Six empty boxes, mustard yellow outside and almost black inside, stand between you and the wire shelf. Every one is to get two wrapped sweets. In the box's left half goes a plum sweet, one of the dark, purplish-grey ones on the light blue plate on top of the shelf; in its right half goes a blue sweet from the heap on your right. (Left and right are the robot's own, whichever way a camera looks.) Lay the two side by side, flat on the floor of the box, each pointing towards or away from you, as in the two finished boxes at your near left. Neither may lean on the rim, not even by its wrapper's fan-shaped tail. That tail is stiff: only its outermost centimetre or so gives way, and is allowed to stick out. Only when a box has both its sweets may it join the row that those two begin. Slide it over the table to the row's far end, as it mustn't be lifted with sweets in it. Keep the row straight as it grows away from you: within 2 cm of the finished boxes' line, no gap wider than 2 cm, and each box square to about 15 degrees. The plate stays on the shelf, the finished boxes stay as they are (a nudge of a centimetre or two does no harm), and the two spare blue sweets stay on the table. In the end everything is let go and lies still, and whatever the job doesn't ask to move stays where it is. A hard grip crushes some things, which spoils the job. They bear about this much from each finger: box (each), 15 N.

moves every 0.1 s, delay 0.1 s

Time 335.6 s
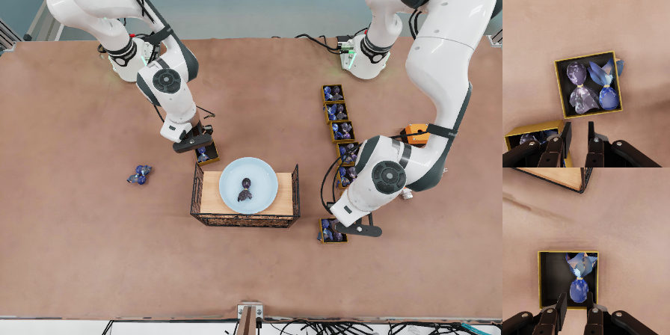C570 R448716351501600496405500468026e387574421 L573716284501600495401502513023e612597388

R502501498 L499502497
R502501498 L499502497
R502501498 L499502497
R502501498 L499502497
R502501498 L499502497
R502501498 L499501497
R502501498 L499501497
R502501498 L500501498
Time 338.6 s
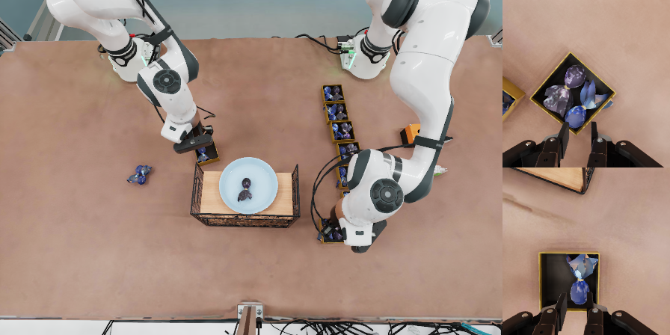C570 R448716350501600496405500468026e387574420 L562717277492600497431492428029e605607384

L491501495504473501500
L492501494504472500500
L491501494504472500500
L491501495505472500500
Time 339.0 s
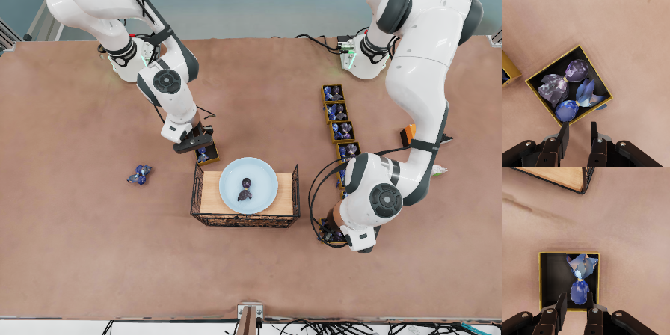C570 R448716350501600496405500468026e387574420 L558718275490599497452493413029e603610383

L491501495505473500500
L495501496504480499500
L495501496503481499500
L495501496504480499500
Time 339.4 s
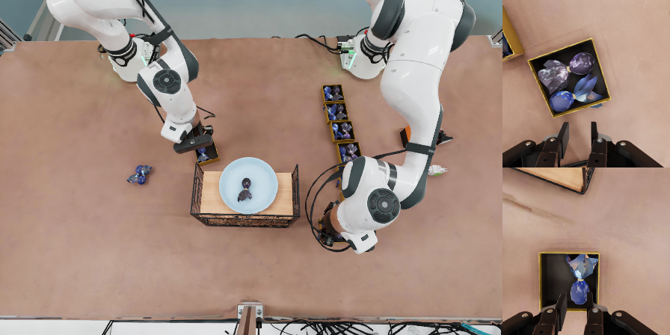C570 R448716350501600496405500468026e387574420 L556718273488599498474495404029e601613382

L496501497504482499500
L496501497504481499505
L495501496504479500505
L496501497503482499505
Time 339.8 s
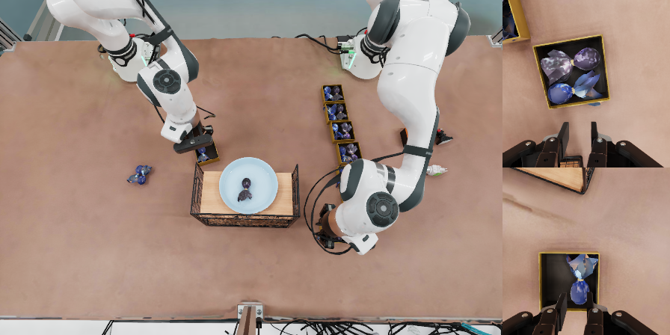C570 R448716350501600496405500468026e387574420 L554718272487599499490498400031e600616381

L498500499503488499500
L500500500502493498500
L502500501502495498500
L503500501501496498500
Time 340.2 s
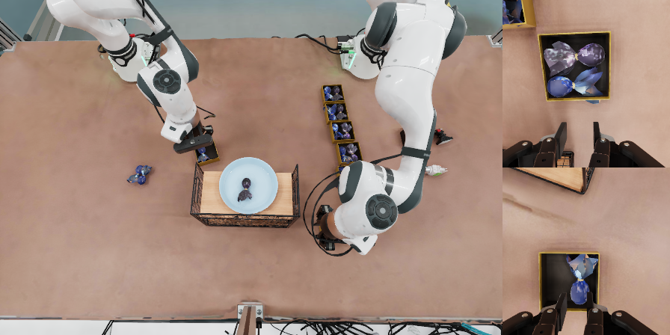C570 R448716350501600496405500468026e387574420 L552718271486599499500499400034e599618380

L503500502502497498500
L502499502501498498500
hold
hold
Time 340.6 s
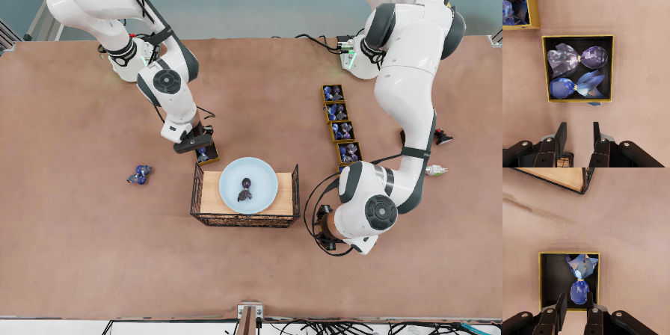C570 R448716350501600496405500468026e387574420 L553718271488599500503500400034e599618380

hold
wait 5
L501508501
L502516502
L502523502
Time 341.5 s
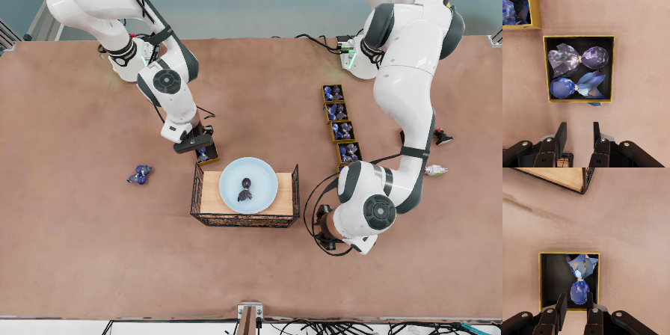C570 R448716350501600496405500468026e387574420 L553719272489599500503501400034e598619380

L502527501
L501526498
L500524497
L500515497
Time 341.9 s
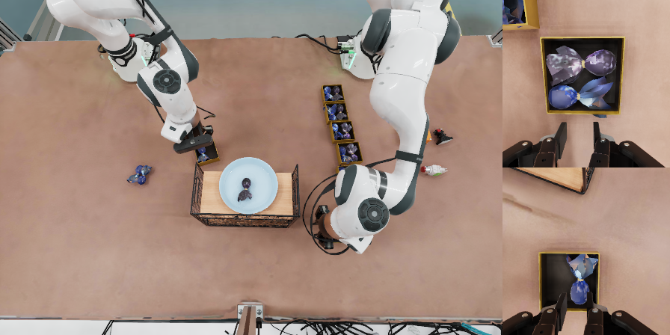C570 R448716350501600496405500468026e387574420 L554726273489599502503502400034e598621380

L499507496
L502501496
L506497496
L512497496498500502500
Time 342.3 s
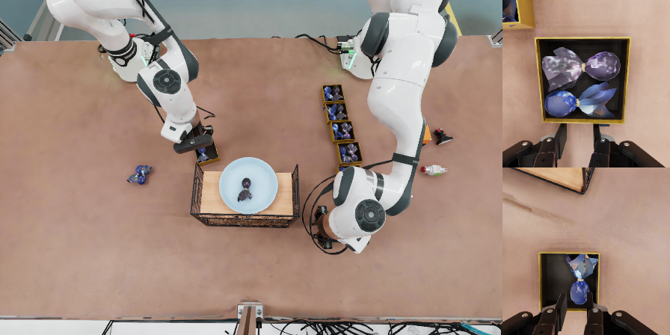C570 R448716350501600496405500468026e387574420 L554729273490599501504502400034e598623379

L517496497499499502500
L523496498499498502500
L527496501499498502500
L531496503499498502500
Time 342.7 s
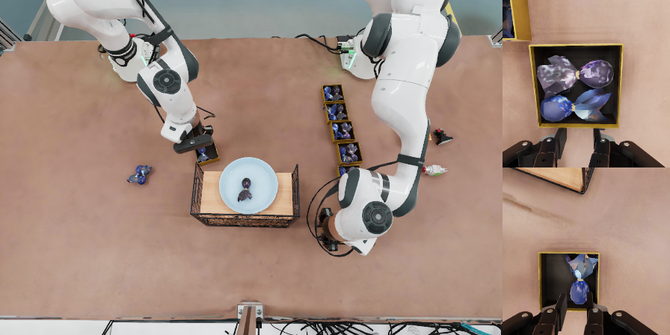C570 R448716351501600496405500468026e387574420 L558729271490599501506501400034e600623379

L533495507
L536494510
L537493512500503501500
L534493514500504501500
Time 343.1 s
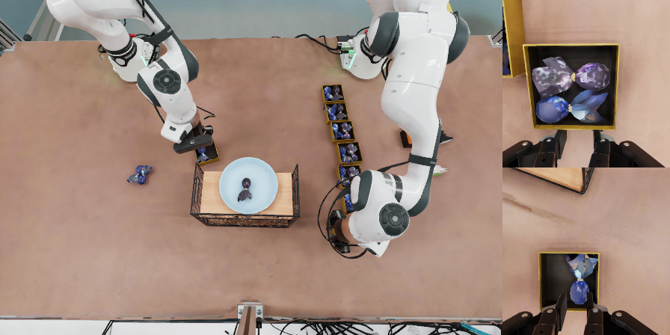C570 R448716351501600496405500468026e387574420 L568730270490599500509501400034e603621378

L530494514499505502500
L523495513499504502500
L517495513499504502500
L510495513499503502500
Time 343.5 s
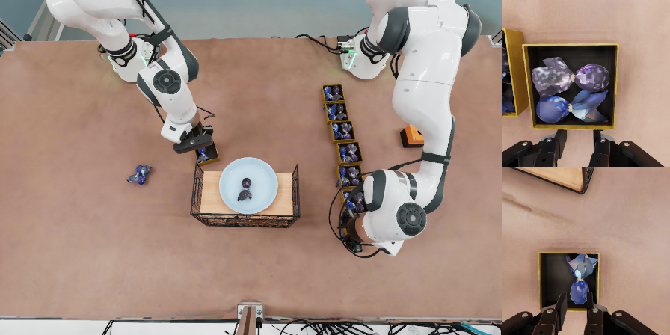C570 R448716351501600496405500468026e387574420 L577730270490599501507501400034e606617378

L504494511499503502500
L501494510499502502500
L500494510499502502500
L499494509499502502500
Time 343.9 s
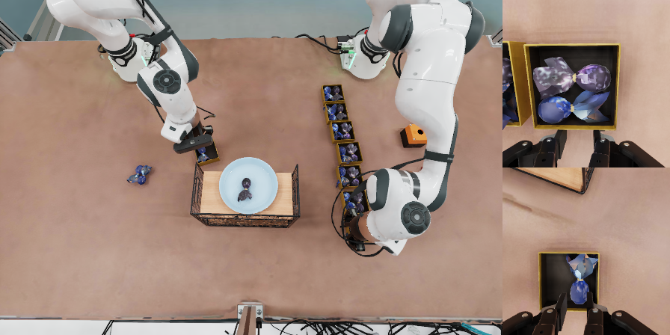C570 R448716351501600496405500468026e387574420 L579730271490599501506501400034e607616379

L499494509499502502500
L496491511
L492491513
L492484513
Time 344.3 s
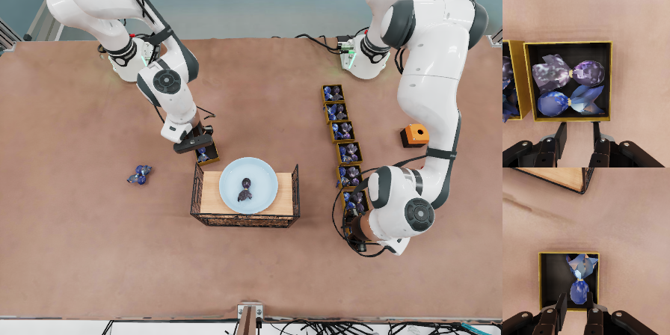C570 R448716351501600496405500468026e387574420 L578726270489599498505499400034e608613380

L494477512
L497475513503500499500
L499476514504500499500
L501488515504500499500
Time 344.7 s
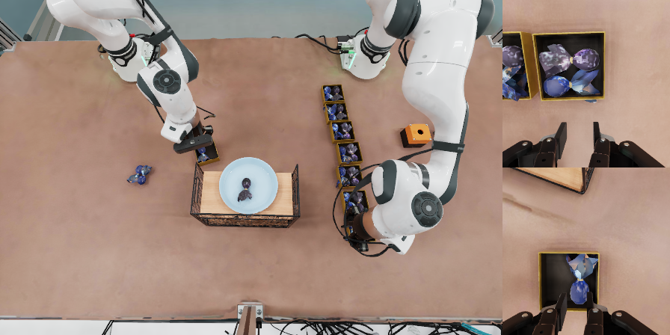C570 R448716351501600496405500468026e387574420 L576717269487599496504497400034e608609382

L502500515504499498500
L503509515505499498500
L503514514505499498500
L503514513505499498500
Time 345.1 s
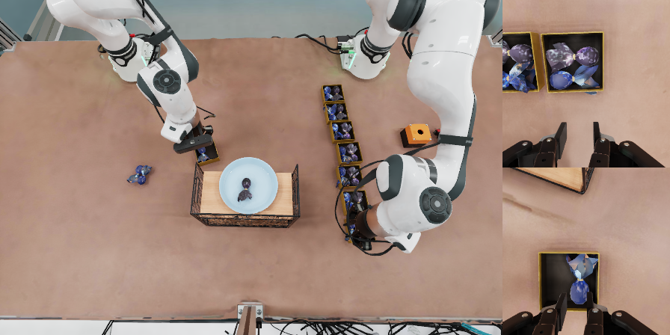C570 R448716351501600496405500468026e387574420 L575712270486599496503497400034e608605383

L502513512504499498500
L502511509503499498500
L501508505
L501504501
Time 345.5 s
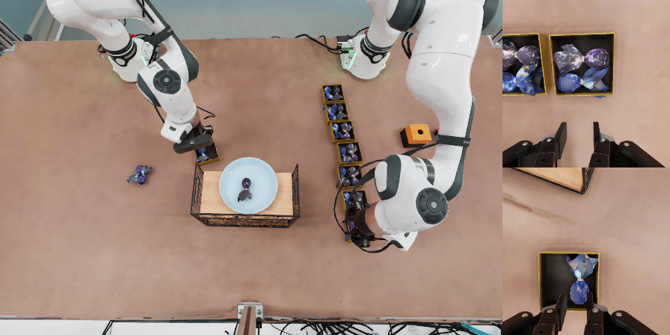C570 R448716351501600496405500468026e387574420 L576714273487599499504500400034e608605383

L502502498
L502501497
L503501497
L503501497
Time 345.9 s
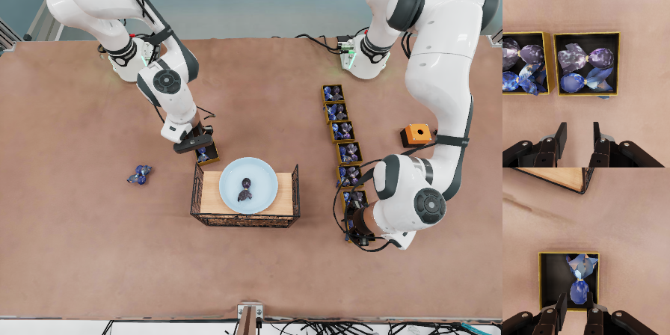C570 R448716351501600496405500468026e387574420 L576715274487599500504501400034e608605383

L502501497
L501501497
L501501497
L500501497
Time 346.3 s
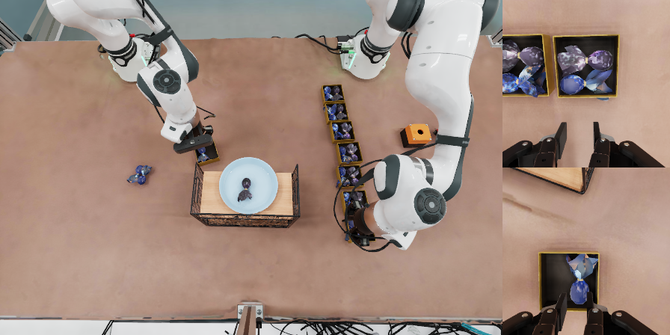C570 R448716351501600496405500468026e387574420 L576715274488599500504501400034e608605383

L500500497
L500500497
L500500497
hold
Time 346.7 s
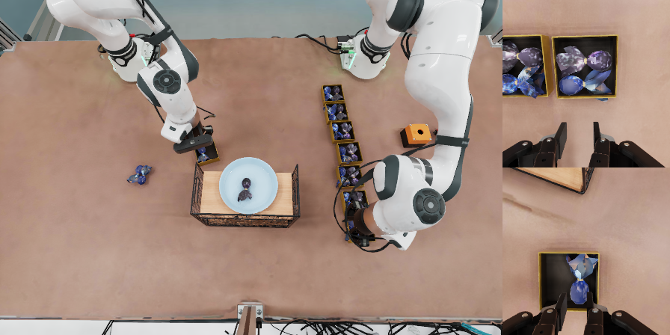C570 R448716351501600496405500468026e387574420 L576715273488599500504500400034e608606383

hold
hold
hold
hold
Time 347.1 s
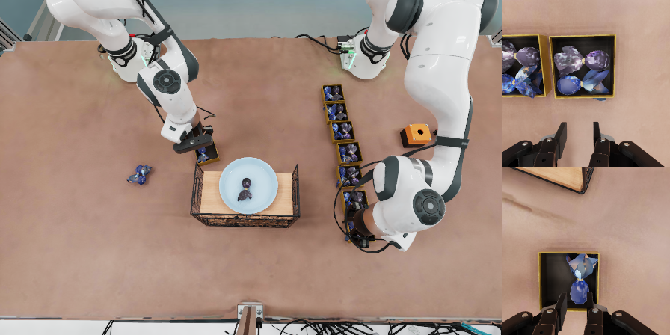C570 R448716351501600496405500468026e387574421 L576715273488599500504500400034e607606383

hold
R493491500 L495490505500501500500
R485483501 L490482509
R469467503501500500510 L481465517499503501500
R456454505501501500510 L473449525499504501500
R450452508501501500517 L473443530499505501506
R449456510500501500508 L475444535500504500506
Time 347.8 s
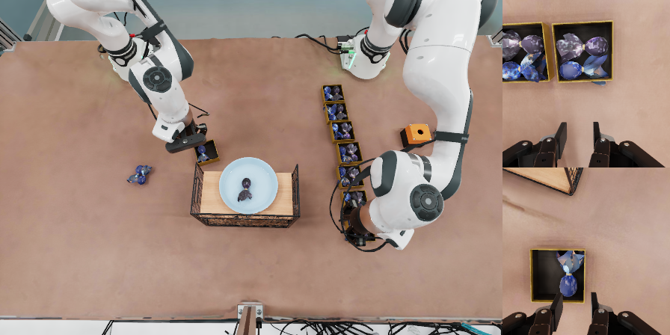C570 R441709349500600498405499467036e383571425 L570707274488599499501499400034e606603385

R452464513500501499506 L479450537500504500506
R466478513 L488466531
R472487511 L488470530500503501500
R475493510 L487470530500503501500
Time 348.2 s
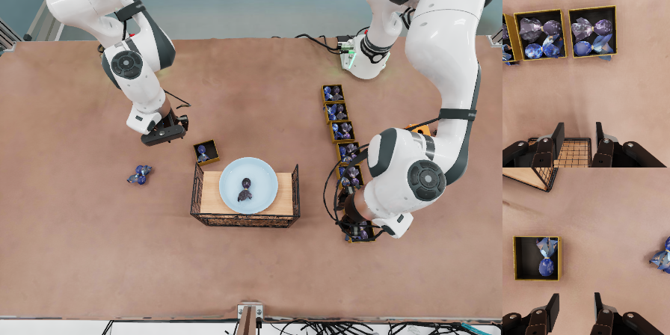C570 R429699350500600498405499468043e376566434 L563693279488599498498498400040e605595392

R474496508 L483465532500504501500
R479497507 L486471529500503501500
R476496506501501499508 L484469530500503501500
R472496507501500499508 L483468531500503501500
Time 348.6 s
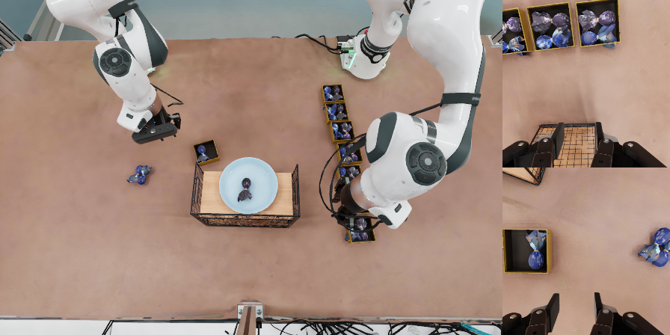C570 R423698352500600499405499468043e373565437 L558684284488599497495497400040e604590396

R468496507500500499508 L480465533500504501500
R473496506 L485472529500503500500
R468496508500501499507 L483472531500503500507
R462496508500501499506 L480473532499504500507
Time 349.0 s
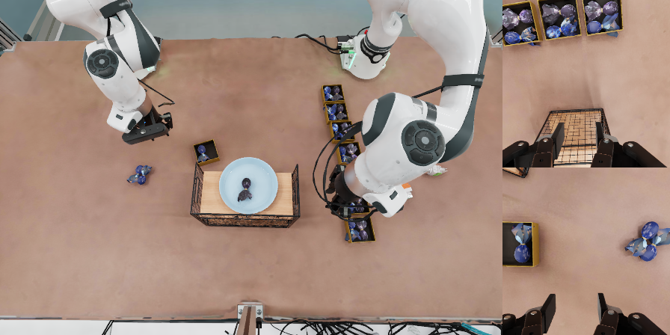C570 R416698352499600500406500467051e371565439 L552675288488599497492496400040e604586400

R455496509500501499506 L475470534499504501507
R463496508 L481477530500503501500
R469495508 L480477532500504501500
R475495508 L478478533500504501500
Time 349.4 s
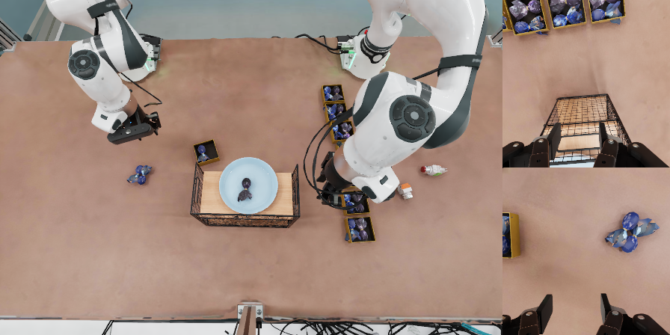C570 R405698353499600501405500467057e368564442 L545668294487599497489495401047e603583404

R475496508 L473477535499504500500
R480496507 L479482530499503500500
R486497506 L476484532499504500505
R492496505 L474486533499504501505
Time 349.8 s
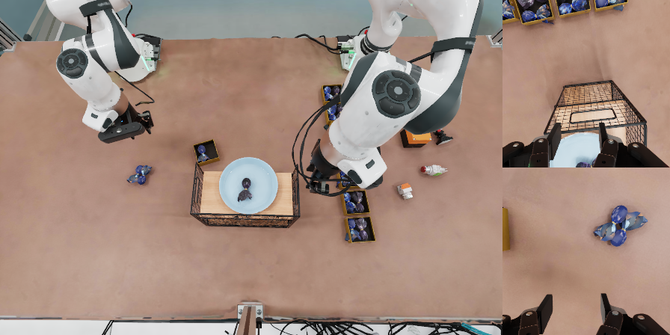C570 R399698354500600501405500467057e366564444 L537662299487599496487494401047e602581407

R495497504 L470486536499505501505
R496497504 L478490530500504500500
R496497504 L477492531500503500500
R497497503 L475493531499503500500
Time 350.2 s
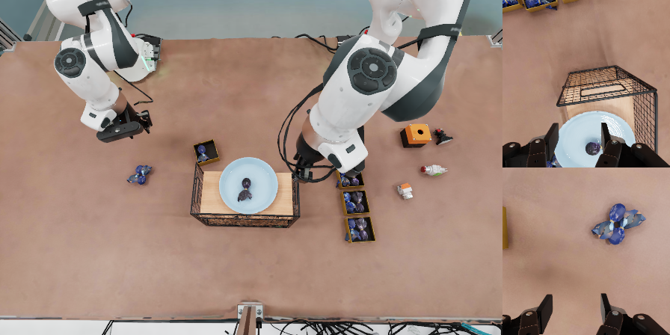C570 R398698354500600501405500468057e366564445 L527658306487599496483494402052e600580410

R498497502 L471496531499504500500
R500498501 L469497532499504501500
L466500532499504501500
R502501499 L464503531498504501500
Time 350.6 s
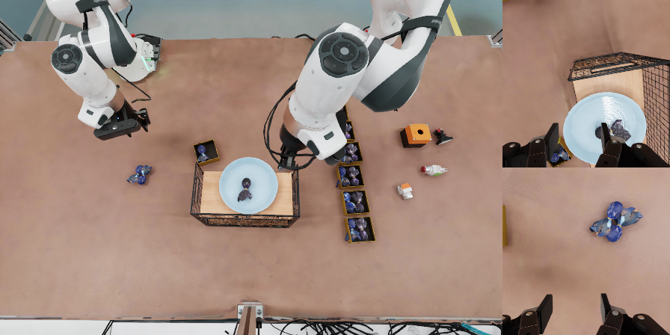C570 R397697355500600500405500468057e365563448 L518657312487599496480494402052e598580412

R502502498 L466505529498504501500
R501502498 L463511527498504501507
R501502498 L462516525497505502507
R501502498 L460520524497505502507
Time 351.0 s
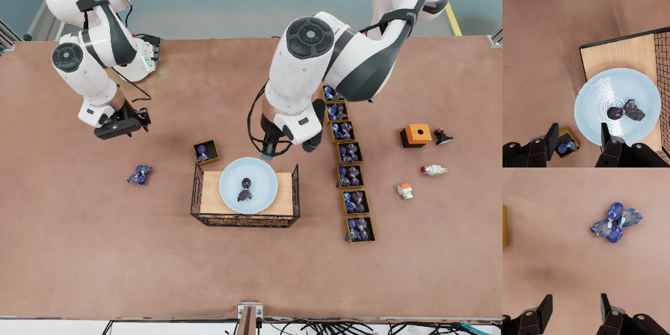C570 R397697355500600500405500468057e365563448 L508658320487599496477493403055e595580413

R501502499 L469517518498504502500
R501502499 L470519517498503501500
R501502499 L468521517498503502500
R500502499 L463523518498504502500
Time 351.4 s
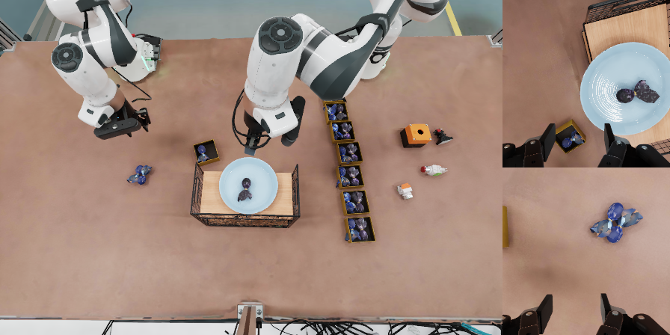C570 R397697355500600500405500468057e365563448 L498663326487599495474492404059e591582414

R500502499 L470519515498504502500
R500502499 L469521515498504502505
R500502499 L467523514498504502505
R500502499 L463526515498504502505
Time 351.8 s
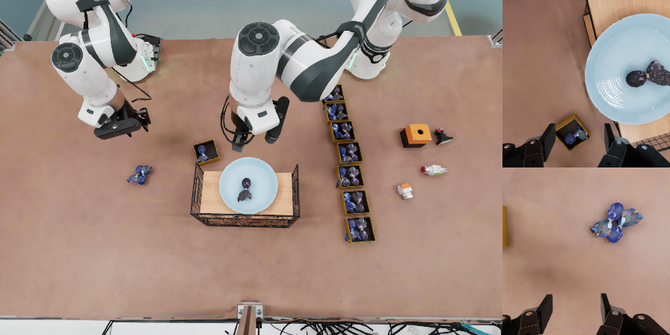C570 R397697355501600500405500468057e365563448 L490669331487599495471491405061e587584413

R500502499 L469520512498503502500
R500501498 L467523511498503502500
L466525511498503503500
R501500498 L463528512498504503500
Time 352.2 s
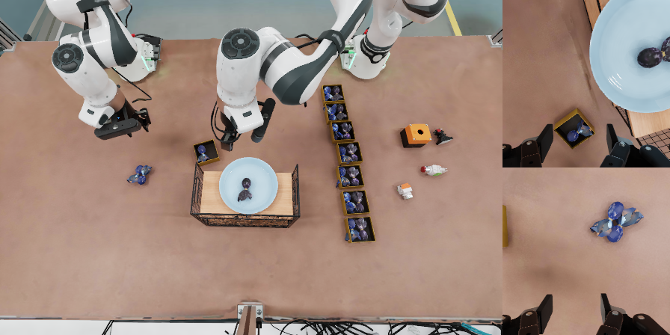C570 R397697355500600500405500468057e365563448 L482677335487599494468490406064e583587413

R501499498 L469522510498503503500
R501499498 L468524510498504502500
R501499498 L467526511498504502500
L463529512498504503500
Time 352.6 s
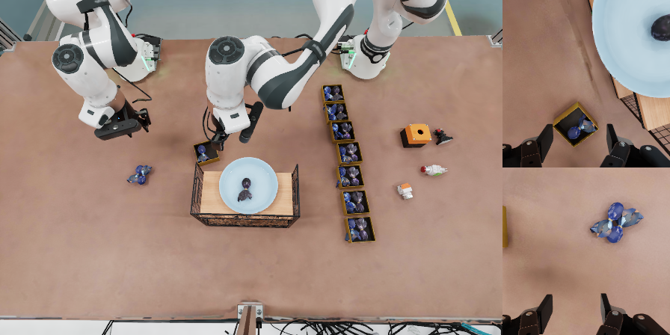C570 R397697355500600500405500468057e365563447 L475685339487599493465489407064e578592412

L469523510499503503500
L468525510499503503506
L467526510498503503506
L463529511498504503506
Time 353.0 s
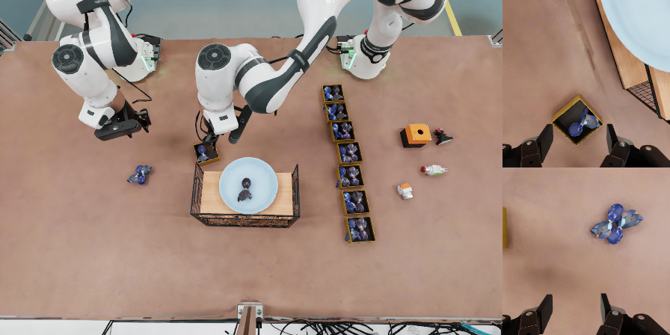C570 R397697355500600500405500468057e365563447 L468693342487599493463489408067e573597411

L468523510499503503500
L467525510499503503500
L465526510498503503500
L462529511498504503500
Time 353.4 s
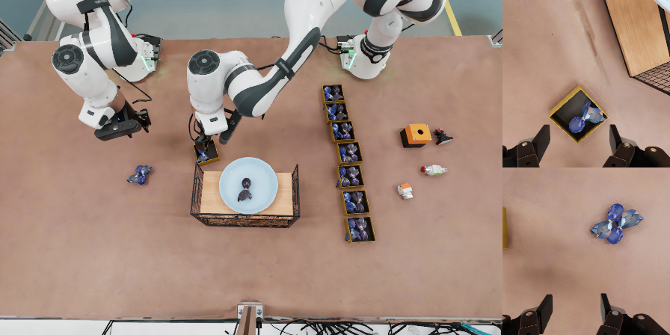C570 R397697355500600500405500468057e366563447 L460701346487599492460488409071e568604411

L468523509499503503500
L468524509499503503505
L470522507499503503505
L471521506498503503505
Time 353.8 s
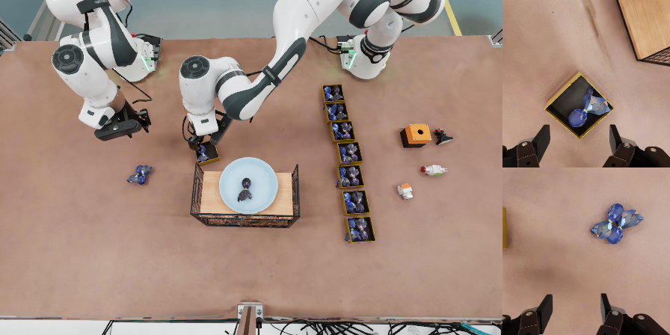C570 R397697355500600500405500468057e366563447 L453709350487599492457487410073e563612411

L473519506499502503500
L476515506499502503500
L479512504499502503500
L483509503
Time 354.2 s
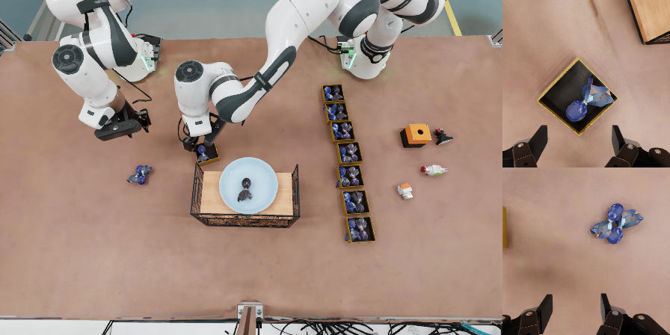C570 R397697355500600500405500468057e366563447 L447715352486599491456486412075e560619412

L485507503
L487506503
L487505503
L488505503
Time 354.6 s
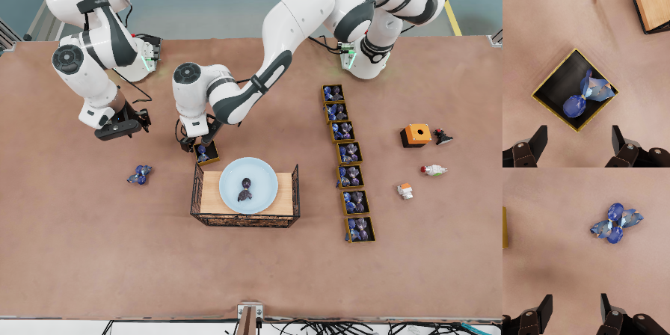C570 R397697355500600500405500468057e366563447 L444718352485598491455485412075e558623412

L489505503499501501500
L491504503
L494502502
L496500501
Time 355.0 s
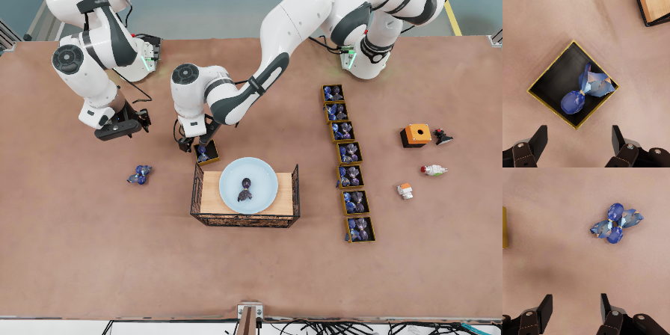C570 R397697355500600500405500468057e366563447 L442719353484598490455484412075e557626412

L497499501
L497498501
L497499501
L498499501
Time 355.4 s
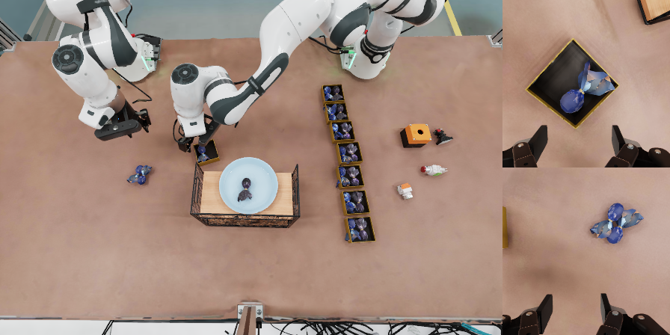C570 R397697355500600500405500468057e366563447 L441719353484598490455484412075e557627412

hold
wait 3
L499509501501499500500
L498517501
L498525501
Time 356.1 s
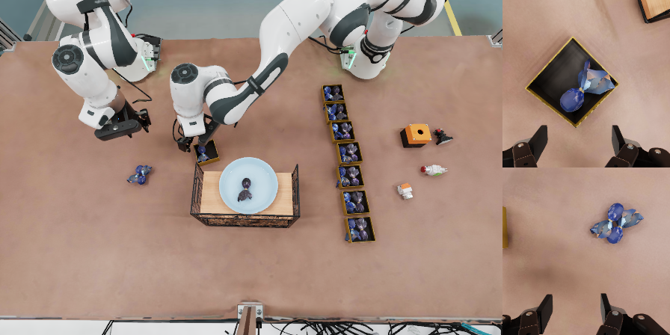C570 R397697355500600500405500468057e366563447 L441720353484598490455484412075e557628413

L498530501
L497528500
L496525499
L494515498
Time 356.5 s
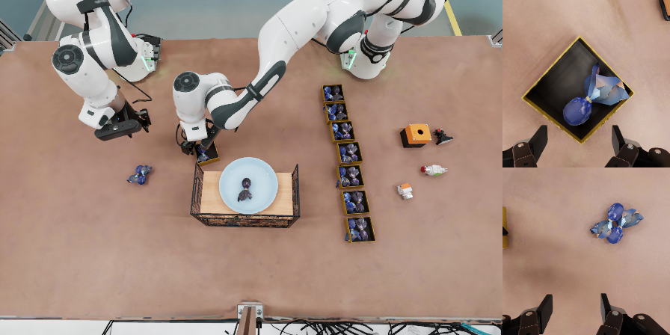C570 R397697355500600500405500468057e366563447 L442728354486599492455486412075e556633412

L494507497499499503500
L498500496499499502500
L503496494500499501500
L508495493500499499500
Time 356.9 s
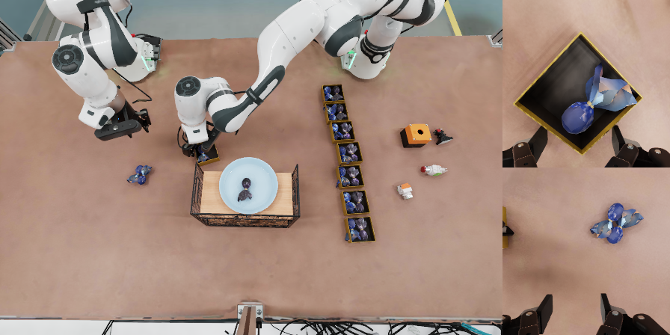C570 R397697355500600500405500468057e366563447 L442732354485599492455486412075e555636412

L513495492501500498500
L520495496502506496500
L526494500503512493500
L533492504503519491500
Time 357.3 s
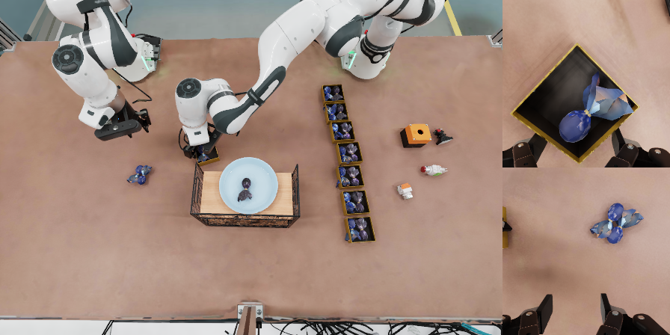C570 R397697355500600500405500468057e366563447 L444732352487599491453487413075e556636412

L538491508504522490500
L545490511505521491500
L552490514506520492500
L559491515506516493500
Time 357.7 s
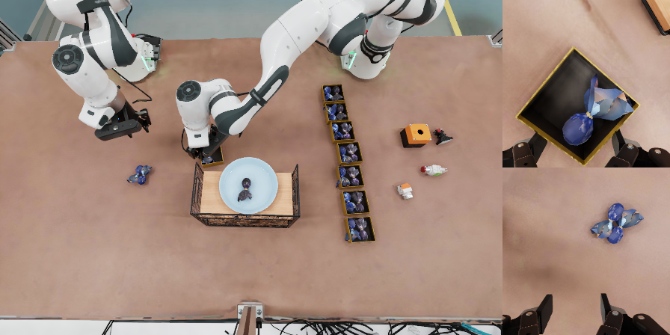C570 R397697355500600500405500468057e366563447 L452732351495600494437492422075e557632410

L563490515506512495500
L556490515504509497500
L557491515503506499500
L559492516502504499500
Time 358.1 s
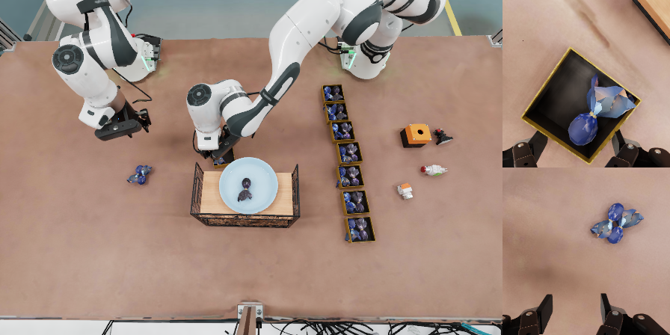C570 R397697355500600500405500468057e366563447 L465732351500600498430498429075e562620408

L554493516502503500500
L557493515502503500500
L559492514502502501500
L555492514
